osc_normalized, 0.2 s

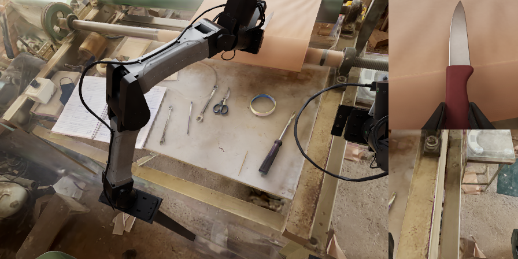R 328 -257 197, 73 0 -68, 1 -100 1, 98. L 555 59 209, 79 -13 -60, -19 -98 -3, 20. Camera -51 -98 700, 42 36 -83, 37 -91 -21

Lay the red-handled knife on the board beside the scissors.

[0.000, 0.000, 0.000, 0.000, 0.000, 0.000, -1.00, -0.398, 0.067, -0.012, 0.013, 0.041, 0.090, 1.00]
